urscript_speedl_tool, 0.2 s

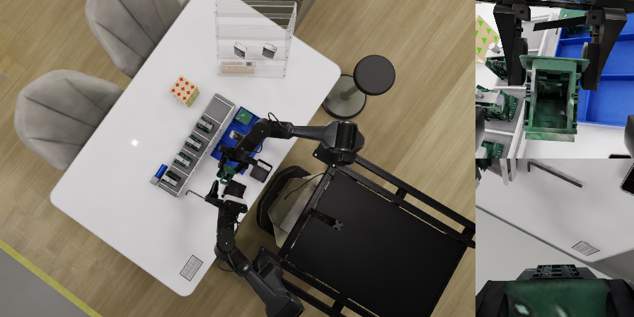R -34 999 20, -55 58 -61, 83 44 -33, 50. L -37 954 -56, 2 58 82, 84 43 -32, 79. Camera 1187, 0 100 5, 100 0 0

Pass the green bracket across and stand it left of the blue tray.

speedl(in_tool([0.001, 0.001, 0.002, 0.02, 0.01, -0.01]), a=5) # right
rq_move(154) # right
speedl(in_tool([0.003, -0.001, 0.073, 0.01, -0.02, 0.03]), a=5) # left
rq_move(27) # left
